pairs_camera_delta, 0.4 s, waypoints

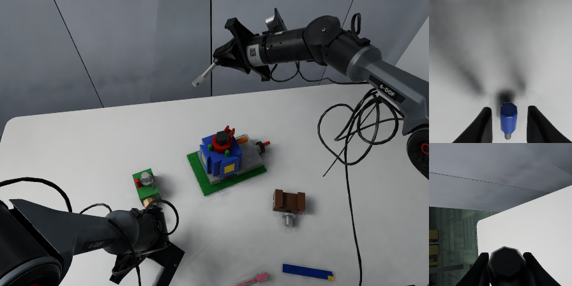R 19 -189 651, -77 -6 64, 54 48 69, 22. L -182 231 668, -35 40 85, -41 75 -52, 26. Camera 710, 0 -55 -83

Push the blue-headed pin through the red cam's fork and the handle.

R: position x=+0 y=+0 z=+0 rotation rx=+0.1 ry=-0.1 rz=-0.2 grip=-22 | L: position x=-6 y=+4 z=+11 rotation rx=+0.1 ry=-0.3 rz=-0.6 grip=-1
